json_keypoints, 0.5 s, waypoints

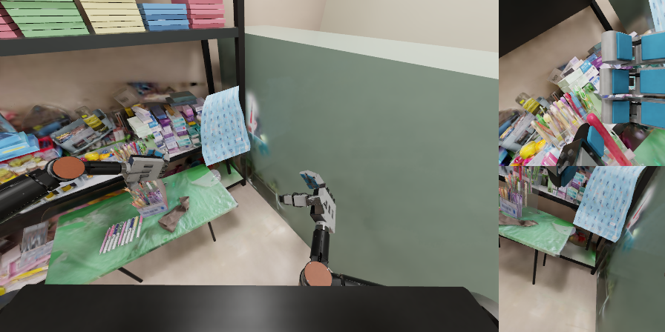R 532 -169 320, 40 72 -57, -63 67 40, 140, tips -102 -33 150, -162 -198 129, -134 -218 126, -104 -235 124. L 701 484 338, 76 65 4, 64 -76 -11, 6, tips -99 74 130, -84 90 117, -55 99 108, -29 112 98. Base. Camera 127 -2 856, 73 0 -69, 0 -100 1
{"right": {"points": [484.0, -255.4, 388.1, 582.2, -222.1, 287.8, 481.6, -115.7, 352.3], "thumb": [-101.7, -33.4, 149.6], "index": [-162.1, -198.2, 128.7], "middle": [-134.2, -218.2, 125.5], "ring": [-104.1, -235.0, 123.9]}, "left": {"points": [609.9, 407.1, 333.1, 709.8, 474.7, 336.3, 693.1, 494.3, 339.2], "thumb": [-99.2, 73.7, 130.1], "index": [-83.6, 90.0, 117.0], "middle": [-54.7, 99.3, 108.0], "ring": [-28.6, 111.9, 98.1]}, "base": [0.0, 0.0, 0.000]}

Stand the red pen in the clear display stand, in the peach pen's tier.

{"right": {"points": [484.1, -255.3, 388.0, 582.8, -222.4, 287.5, 481.1, -115.1, 352.5], "thumb": [-101.7, -33.6, 149.6], "index": [-161.8, -197.8, 129.0], "middle": [-133.7, -217.5, 126.0], "ring": [-103.9, -234.6, 124.1]}, "left": {"points": [620.6, 411.7, 323.1, 720.3, 479.5, 326.8, 704.3, 498.3, 329.7], "thumb": [-99.5, 74.3, 129.6], "index": [-83.7, 90.2, 117.2], "ring": [-28.4, 111.7, 97.6]}}
